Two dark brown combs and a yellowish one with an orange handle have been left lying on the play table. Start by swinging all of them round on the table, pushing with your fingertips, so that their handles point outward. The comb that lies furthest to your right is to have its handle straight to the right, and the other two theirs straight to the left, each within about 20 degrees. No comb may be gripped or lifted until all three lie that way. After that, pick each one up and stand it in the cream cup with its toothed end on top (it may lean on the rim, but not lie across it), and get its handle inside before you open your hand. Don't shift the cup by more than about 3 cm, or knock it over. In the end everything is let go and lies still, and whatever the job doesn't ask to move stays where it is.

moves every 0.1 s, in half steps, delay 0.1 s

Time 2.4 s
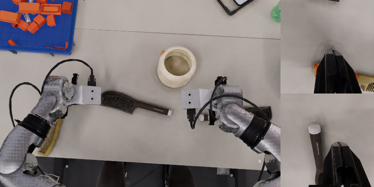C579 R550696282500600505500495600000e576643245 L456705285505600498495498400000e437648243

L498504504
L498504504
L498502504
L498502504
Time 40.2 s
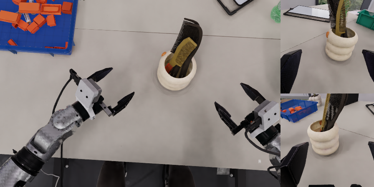C579 R556669285441520579581510558082e590649203 L491669292575525562566487426082e431652226

hold
hold
hold
hold
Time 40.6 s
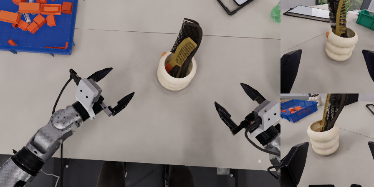C579 R556669285441520579581510558082e590649203 L491669292574525562566487426082e431652226

hold
hold
hold
hold
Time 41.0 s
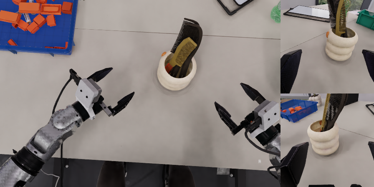C579 R556669285441520579581510558082e590649203 L491669292574525562566487426082e431652226

done
